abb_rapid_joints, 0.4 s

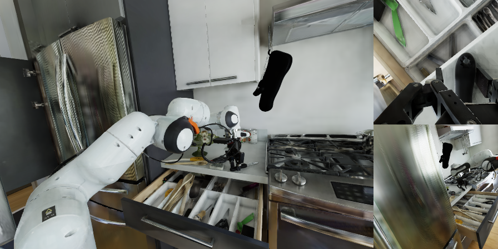R joints -24 54 10 -51 -17 95 28, 690 -267 19, -21 -7 -97, 65 73 -20, 44. Camera -130 -414 431, 87 46 -17, 45 -89 -9
MoveAbsJ [-23.8,54.5,10.1,-50.7,-16.6,95.2,27.6], vmax, fine, tool0;
g_MoveTo 44.2;

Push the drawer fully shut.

MoveAbsJ [-25.8,44.8,11.2,-62.9,-16.2,97.7,25.2], vmax, fine, tool0;
g_MoveTo 43.5;
